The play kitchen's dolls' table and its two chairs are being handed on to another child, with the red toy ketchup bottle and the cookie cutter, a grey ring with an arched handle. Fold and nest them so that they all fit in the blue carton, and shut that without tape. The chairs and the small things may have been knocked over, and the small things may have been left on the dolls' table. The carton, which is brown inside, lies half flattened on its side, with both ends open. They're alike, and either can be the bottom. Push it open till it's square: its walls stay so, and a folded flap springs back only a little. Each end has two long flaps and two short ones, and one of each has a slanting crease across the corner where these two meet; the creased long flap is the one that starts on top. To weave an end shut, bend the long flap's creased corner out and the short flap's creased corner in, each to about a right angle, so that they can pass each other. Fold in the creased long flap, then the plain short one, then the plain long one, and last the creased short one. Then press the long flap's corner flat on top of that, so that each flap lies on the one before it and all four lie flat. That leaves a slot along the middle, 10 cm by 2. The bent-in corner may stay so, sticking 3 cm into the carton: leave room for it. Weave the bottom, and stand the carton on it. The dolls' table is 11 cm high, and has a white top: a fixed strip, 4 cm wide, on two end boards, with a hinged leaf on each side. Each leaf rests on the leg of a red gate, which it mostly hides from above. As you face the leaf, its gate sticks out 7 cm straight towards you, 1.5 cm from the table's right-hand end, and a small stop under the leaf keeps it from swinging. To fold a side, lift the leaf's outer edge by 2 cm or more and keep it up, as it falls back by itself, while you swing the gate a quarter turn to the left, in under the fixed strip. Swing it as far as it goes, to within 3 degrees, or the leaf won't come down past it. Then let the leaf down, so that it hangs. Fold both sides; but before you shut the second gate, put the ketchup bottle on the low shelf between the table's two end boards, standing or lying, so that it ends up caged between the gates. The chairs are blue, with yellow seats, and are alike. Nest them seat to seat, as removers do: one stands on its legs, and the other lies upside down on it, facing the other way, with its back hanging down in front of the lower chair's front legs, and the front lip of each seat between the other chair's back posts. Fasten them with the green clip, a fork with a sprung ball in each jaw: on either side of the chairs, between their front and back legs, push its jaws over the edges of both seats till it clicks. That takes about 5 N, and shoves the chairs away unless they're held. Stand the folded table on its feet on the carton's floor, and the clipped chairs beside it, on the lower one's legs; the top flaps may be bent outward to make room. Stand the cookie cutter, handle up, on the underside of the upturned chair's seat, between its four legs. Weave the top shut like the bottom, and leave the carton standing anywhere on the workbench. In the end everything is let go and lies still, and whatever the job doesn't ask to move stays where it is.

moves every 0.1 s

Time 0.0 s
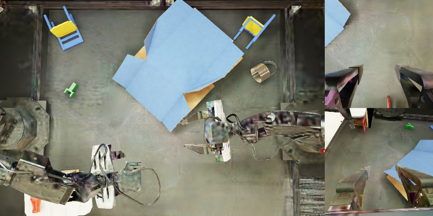C584 R512673250415552489484495599053 L473681227539592508492495600052

R501488510499502506500 L504507508501495497491
R502477520498503512500 L507513517502489494491
R502472524497504514500 L508514519502489493495
R503469527498506516500 L510516522503488492491
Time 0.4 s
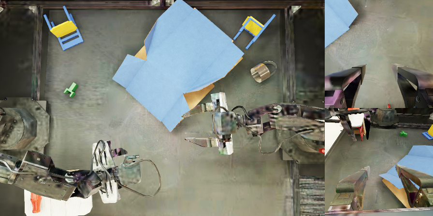C584 R513667255410541490487495599053 L475685231544589514481495598042

R503467527500507518500 L512518527504485491491
R503474521500506514500 L509514522504488494495
R503473523501507515495 L509515524504488493490
R503469526503508517495 L511518528504485491490
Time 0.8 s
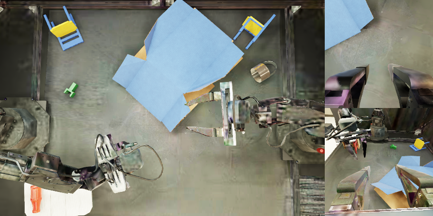C584 R513658262403525497495492600050 L478691238549583524463495593029

R502476519502507513500 L508514523503489494494
R503475521503509513500 L509514524504489494490
R504472523506510515500 L510518528504485492491
R506471527508513516500 L512522533505482490487
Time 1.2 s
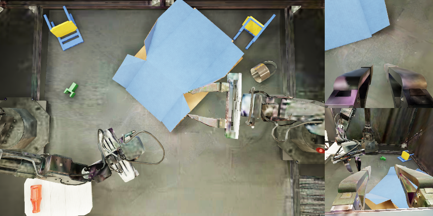C584 R514649269401508508506485599049 L482697246552578535447497585016

R509474529509515516500 L512522535506482490491
R512482528509517513500 L512521536506482490486
R514490526510518510500 L512521536506482490490
R517502520511518505500 L509511525505489493500
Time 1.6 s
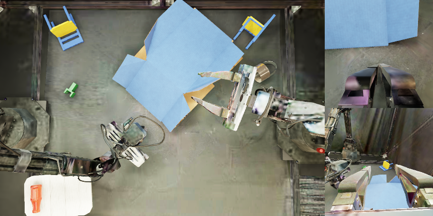C584 R518644279404492527528473592049 L485706257551570550430500571000

R520512518511518502500 L507501513504495496500
R522522514510517497500 L505495506502498498500
R523528511511517494500 L504495504
R522529507511516491500 L504494503
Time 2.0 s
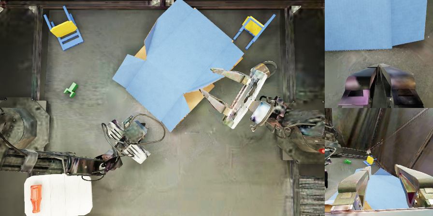C584 R525651283411490545545458579049 L485707258550569552429499570000

R521529506511514489500 L504494503
R519527505512513487500 L503496503
R519526506512513486500 L502497502
R517524504512511486500 L501499502
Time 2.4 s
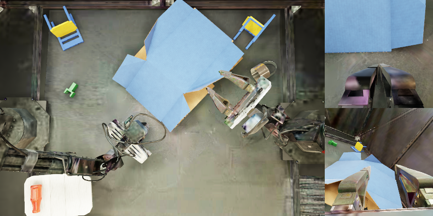C584 R532661285418496557548440564049 L486706259551568553428500569000

R517523504512510486500
R515521504513510485500
R515520504513510485500
R514519503513509484500
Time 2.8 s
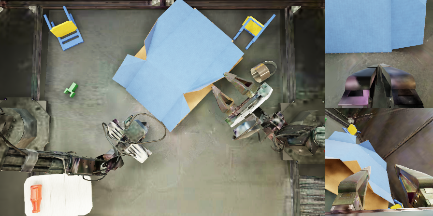C584 R536669287425500567542422547049 L486706259551568553428500569000

R514518503513508484500
R514517503513508484500
R513516503513508484500
R512515503513508484500
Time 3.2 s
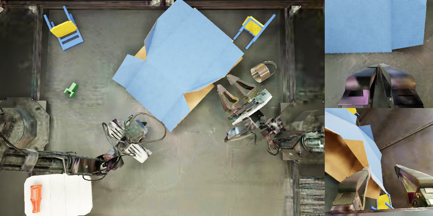C584 R541675288433503574527408529049 L486706259551568553428500569000

R511514503513507485500
R506508501509504491500
R505505501508504492500
R504505501508504492500
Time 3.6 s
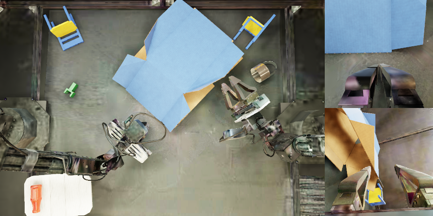C584 R544679289438504578515402516049 L486706259551568553428500569000

R504506500508504492500
R502503500506502495500
R502503500505502495500
R502503500506503494500
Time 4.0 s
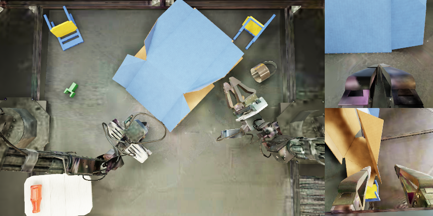C584 R546682289441503581506401508049 L486706259551568553428500569000

R503504500507503494500
R503504500507503494500
R501501500505502497500
hold
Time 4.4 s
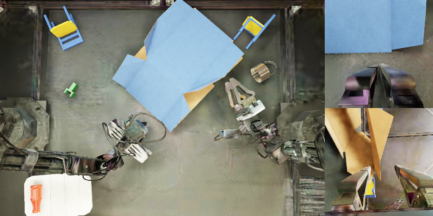C584 R547683290444501583499400501049 L486706259551568553428500569000

R499498499
R499498499
R499498499
hold
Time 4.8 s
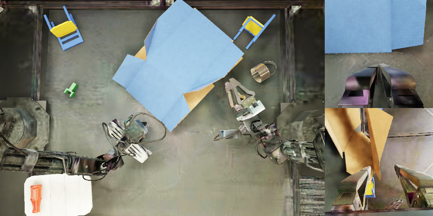C584 R547683289444500583500400500049 L486706259551568553428500569000

hold
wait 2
R492503512 L502502504
R485505524 L506505507
R482507534 L509507510
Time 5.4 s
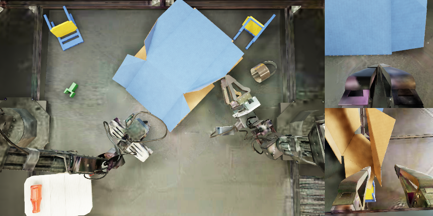C584 R543684294443500582500400500049 L488706260551568553428500569000

R481508536 L509509510
R481508531 L509509510
R483508527 L509509509
R485507525 L506507506
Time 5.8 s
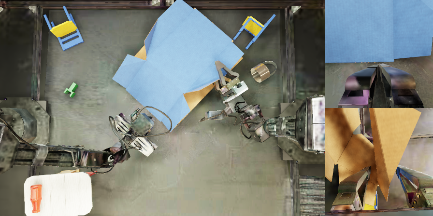C584 R536687304444500583501400500049 L490709264551568553428500569000

R485507525 L503505503
R491505517 L501503500
R497502509 L500502500
R498501503500501499485 L500502499
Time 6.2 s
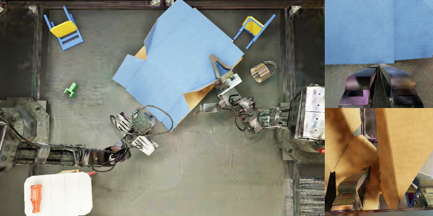C584 R533688309444500583500400500045 L491709264551568553428500569000

R499501502500501499485 L500502499
R500501502500501500481
R500502502500500500488
R501502501500500500482
